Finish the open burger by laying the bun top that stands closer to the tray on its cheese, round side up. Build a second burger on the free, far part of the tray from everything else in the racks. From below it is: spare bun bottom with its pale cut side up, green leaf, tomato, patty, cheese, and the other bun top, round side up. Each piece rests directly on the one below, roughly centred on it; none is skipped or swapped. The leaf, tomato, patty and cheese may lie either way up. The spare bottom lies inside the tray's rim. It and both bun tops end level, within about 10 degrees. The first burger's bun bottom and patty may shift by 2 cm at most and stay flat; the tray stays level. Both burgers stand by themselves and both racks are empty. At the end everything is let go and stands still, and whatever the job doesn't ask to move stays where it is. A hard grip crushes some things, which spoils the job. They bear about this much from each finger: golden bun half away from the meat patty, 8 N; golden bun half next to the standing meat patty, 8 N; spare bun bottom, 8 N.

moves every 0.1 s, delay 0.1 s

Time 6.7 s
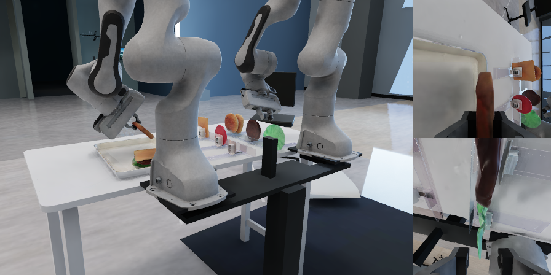C514 R560560553524576440579521558029e596421539 L434563534564567537558426534012e455429475

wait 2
R501504497 L500505500
R502508493 L500511500
R504517487 L500520500
R505522484 L499525501
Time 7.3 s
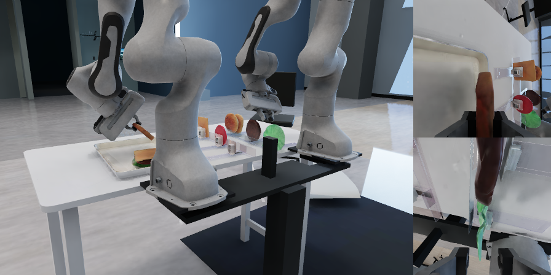C514 R561562551524576440579521558029e595421539 L434565534564567537558426534012e453431477

R505520486 L499520502
R503514490 L499514501
R501507495500499500480 L500507501
R500506497500499500480 L500506500
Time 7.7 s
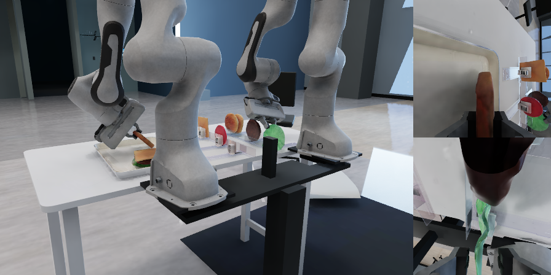C514 R563568546524576440579521558023e590422542 L434572534564567537558426534012e450435482

R500504499500500500488 L500505500500500500530
R500503500 L499503500500500500530
L499502500500500500540
L500501500500500500535
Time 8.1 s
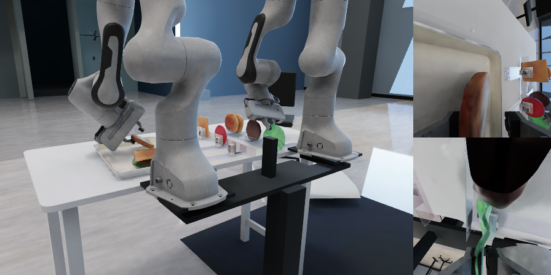C514 R563569546524576440579521558005e588422543 L434573534564567537558426534048e449435482

R500501500500499500507 L497501498500501500526
L494501496500501500505
L490499494
L488497493
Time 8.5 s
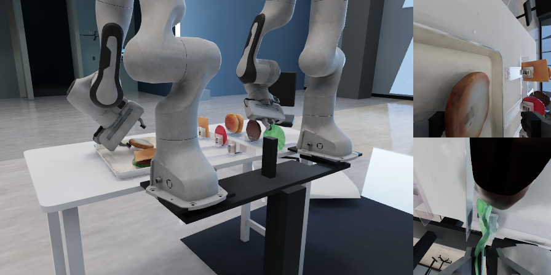C514 R563569546524576440579521558005e588422543 L432573534564567537558426533077e449435482

L488489493
L489483493
L485476490499500501500
L482474487498500502500
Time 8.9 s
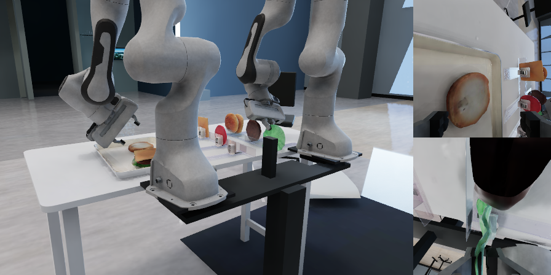C514 R563569546524576440579521558005e588422543 L427569531564567537558426533076e449433479

L473472481496500505500
L466470478494500508500
L460469475493500510500
L459470474493500510500
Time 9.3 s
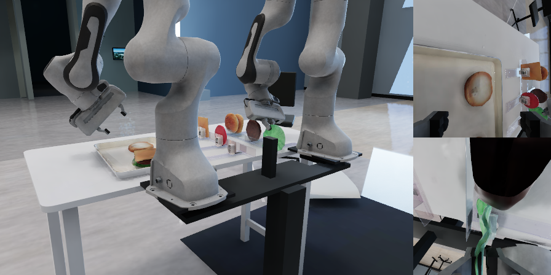C514 R563569546524576440579521558005e588422543 L415557524558574534564433537076e453428470

L468477480494500508500
L477484485496501506500
L489492492497501503500
L491494495498500502500
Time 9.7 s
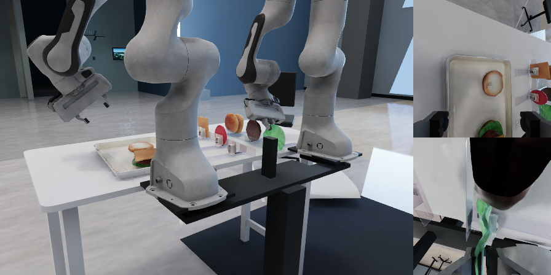C514 R563569546524576440579521558005e588422543 L402548517549582529571443541076e456425463

L497497497
L499498499
hold
hold
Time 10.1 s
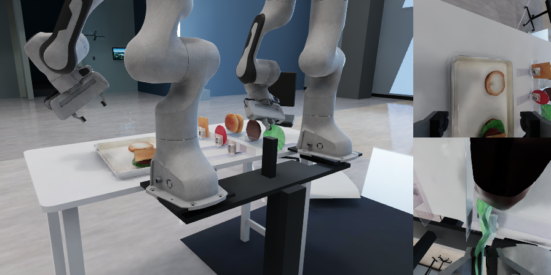C514 R563569546524576440579521558005e589422542 L401547516549583528572444541076e456425462

R500493501
R500486502
R501466506
R502451509
R493450509500501503500
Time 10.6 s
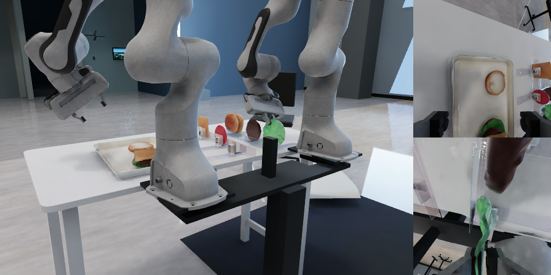C514 R563561547525576440578521558005e596421537 L401547516548583528572444541076e456425462

R482460505499501505500
R459479500499502509500
R441488497499503513500
R431494494499503516500
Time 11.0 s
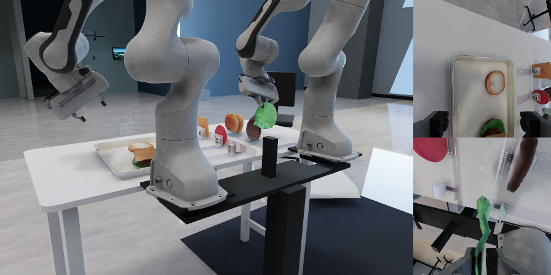C514 R555547549517577439578528557005e609421527 L401547516548583528572444541076e456425462

R431496494498503516500
R431497496498503516500
R431499495498503515500
R430501494498503514500
